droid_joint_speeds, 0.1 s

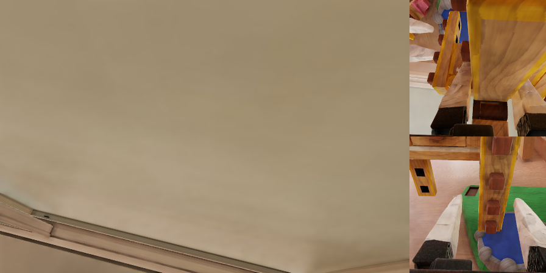R joints 29 141 -63 -73 64 -59, 174 34 139, -8 100 1, 98 8 -16, 49. L joints -59 111 -19 -63 58 147, 141 118 209, 21 2 -98, -8 100 0, 31. Camera 521 97 952, -45 -9 -89, -19 98 0

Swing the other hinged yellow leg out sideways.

[0.02, 0.00, -0.18, 0.24, -0.03, -0.02, 0.50, 0.00, 0.00, 0.00, 0.00, 0.00, 0.00, 1.00]
